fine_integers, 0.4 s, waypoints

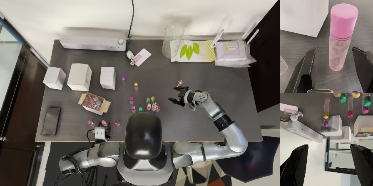R 275 -115 229, 38 62 -69, -88 46 -7, 49. L 161 221 24, 93 -4 -36, -4 -100 0, 41. Camera -31 16 1053, 35 2 -94, 4 -100 -1
27461,-11541,22869,-12587,20142,4582,4891,16140,22090,2395,25687,-579,17675,4070

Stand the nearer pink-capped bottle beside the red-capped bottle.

27456,-11540,22841,-12592,20151,4574,4972,13817,23038,3872,25793,-515,17749,4198
